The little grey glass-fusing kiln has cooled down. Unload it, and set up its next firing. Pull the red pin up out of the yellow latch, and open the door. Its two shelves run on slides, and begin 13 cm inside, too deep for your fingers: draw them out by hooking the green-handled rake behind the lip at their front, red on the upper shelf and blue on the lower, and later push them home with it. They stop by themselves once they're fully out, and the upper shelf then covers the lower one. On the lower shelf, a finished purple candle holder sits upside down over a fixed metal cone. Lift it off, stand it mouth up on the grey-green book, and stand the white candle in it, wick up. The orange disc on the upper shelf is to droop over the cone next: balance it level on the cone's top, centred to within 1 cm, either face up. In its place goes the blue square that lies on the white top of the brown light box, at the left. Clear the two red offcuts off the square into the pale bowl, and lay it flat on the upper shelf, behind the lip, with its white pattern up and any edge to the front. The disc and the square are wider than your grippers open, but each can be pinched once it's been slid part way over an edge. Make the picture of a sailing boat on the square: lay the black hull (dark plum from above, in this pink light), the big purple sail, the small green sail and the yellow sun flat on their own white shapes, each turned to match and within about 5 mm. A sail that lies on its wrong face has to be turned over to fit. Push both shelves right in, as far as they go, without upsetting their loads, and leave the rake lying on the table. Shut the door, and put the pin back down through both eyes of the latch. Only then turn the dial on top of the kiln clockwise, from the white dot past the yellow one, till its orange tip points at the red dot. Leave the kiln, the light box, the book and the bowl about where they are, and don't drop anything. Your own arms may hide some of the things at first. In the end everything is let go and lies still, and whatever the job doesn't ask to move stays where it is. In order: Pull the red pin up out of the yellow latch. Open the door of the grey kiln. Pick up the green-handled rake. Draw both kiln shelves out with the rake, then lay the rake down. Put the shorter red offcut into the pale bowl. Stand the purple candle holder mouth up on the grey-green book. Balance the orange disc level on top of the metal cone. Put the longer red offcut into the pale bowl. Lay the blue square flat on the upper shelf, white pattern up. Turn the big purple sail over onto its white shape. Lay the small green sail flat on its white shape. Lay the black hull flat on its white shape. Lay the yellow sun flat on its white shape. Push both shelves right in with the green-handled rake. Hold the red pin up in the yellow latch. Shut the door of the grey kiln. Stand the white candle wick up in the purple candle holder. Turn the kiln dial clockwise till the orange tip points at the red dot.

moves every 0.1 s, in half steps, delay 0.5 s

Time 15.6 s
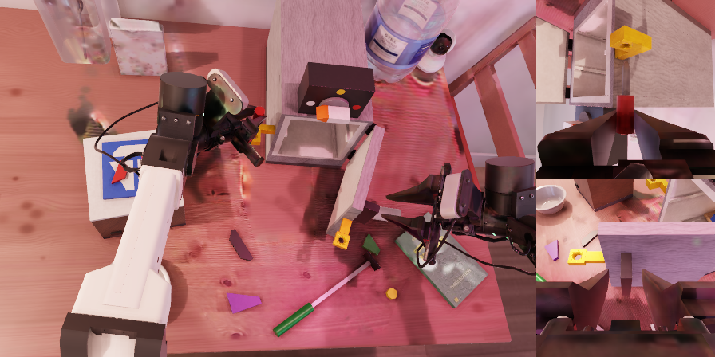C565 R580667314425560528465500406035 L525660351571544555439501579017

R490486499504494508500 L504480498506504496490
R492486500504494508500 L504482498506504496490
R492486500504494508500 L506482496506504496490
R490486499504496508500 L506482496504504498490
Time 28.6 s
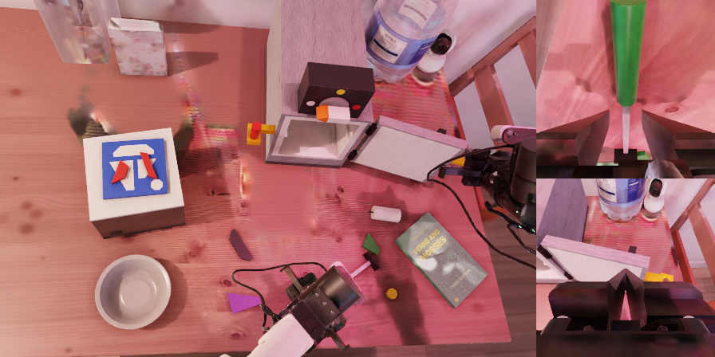C565 R613652334502565576400501502000 L560711281538588526443500582033

L500500500500500500493
L500498500500500500493
L500498500500500500493
L500472500
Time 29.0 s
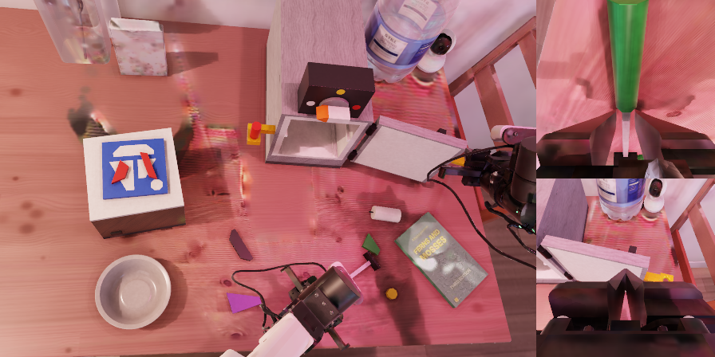C565 R613652334502565576400501502000 L561712282539588527443500582013

L500442500
L502428502
L504432502
L500462498
L500482498
L500494500
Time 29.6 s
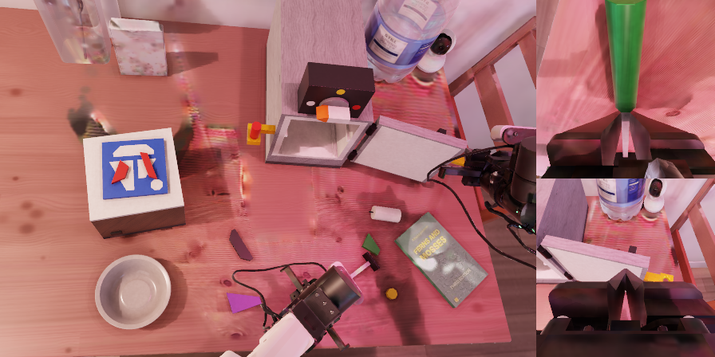C565 R613652334502565576400501502000 L560710281538589526443500582008

L502492502
L502492502
L502492502
L502492502
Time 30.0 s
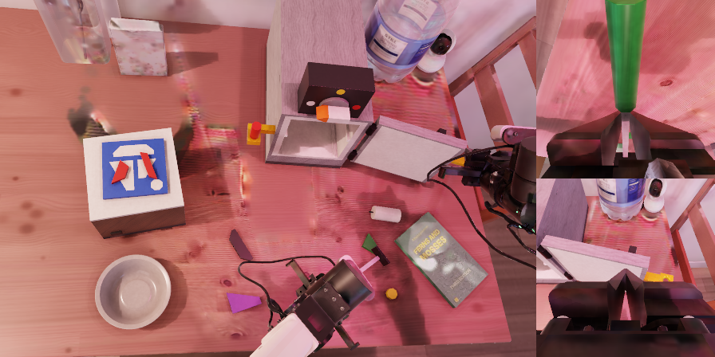C565 R613652334502565576400501502000 L561701282538588527443500582008

L502492504
L502492504
L502494502
L502494502
L502494502
L502494502
R489504489501500510535 L504490506496498492493
R477508479503502518535 L503486510493496486493
R462512468506504530524 L505480516485494475493
R452514461510504539506 L507474520480492469493
R448514457510504543500 L509470521476492463493
R446512459509506545500 L513468519474492460493
R446510459509506545500 L513466519474492460493
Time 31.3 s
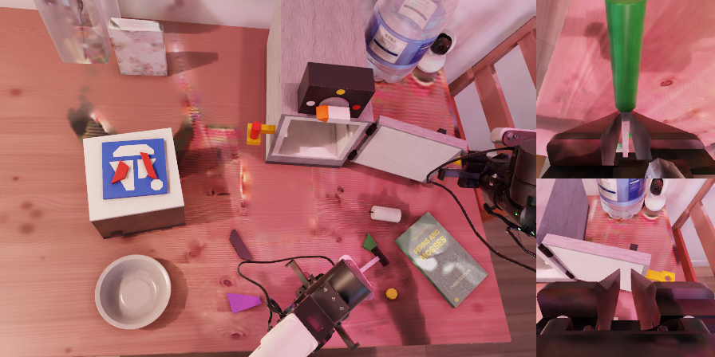C565 R612653333500565576400498502020 L561700282540588526443502582008

R448512457511506545500 L513466519474492460493
R448510457511506545500 L511468519474492460493
R448508457511506545500 L511468519474492458493
R450508459509508545500 L511468519474492458493
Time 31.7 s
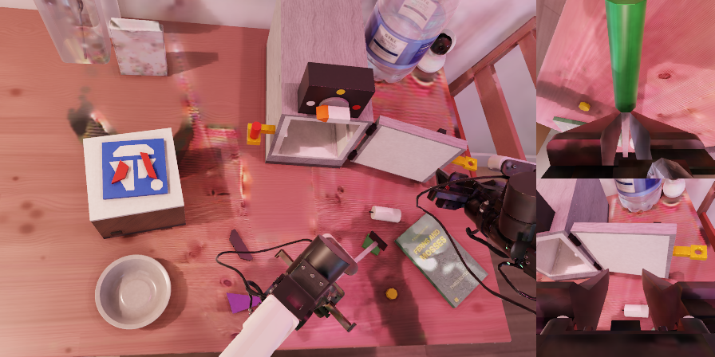C565 R603658325488560579403476504034 L560696286554583518439523576008

R452508459509508545500 L511468519474492460493
R454508459511508545500 L509468519474494460493
R454506459511510545500 L509468519474494458493
R454506459511510545500 L507468516472494458493
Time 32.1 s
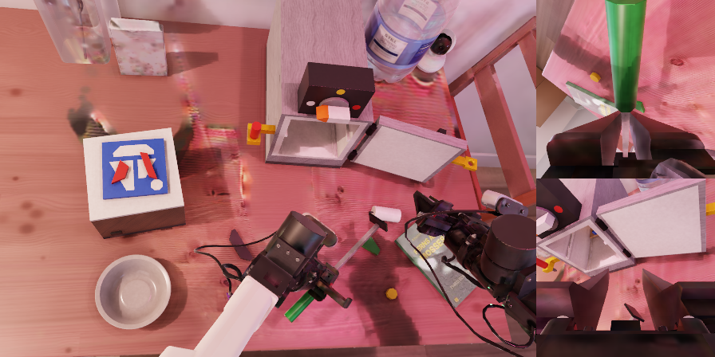C565 R593662315475551582413451504034 L561691290570570511442548566008

R456504459511510545500 L507466518474492460493
R456506457509508545500 L507464518474492460493
R456504457509508545500 L505464520474494460493
R456506457509508545500 L505464520474494458493
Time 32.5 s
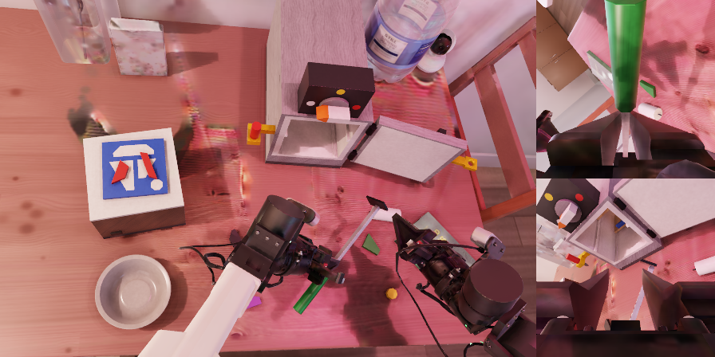C565 R583666306465538586430429503034 L562686295585553507452570553008

R460504462510510543500 L503464518478494461493
R477498477508508531500 L503472510486496473493
R483496481507508526500 L501474510487498477493
R481500479507506524500 L502480508487498479493
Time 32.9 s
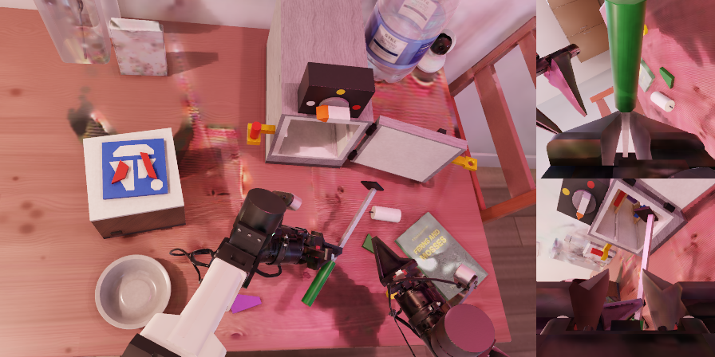C565 R573669297460524588451413502034 L563681299594533507467587537008

R481504477505504522500 L500484508487498479493
R487500483505504518500 L500484506491498481493
R494498492503504510500 L498488502497500490493
R496500492502502508500 L498490504495498490493
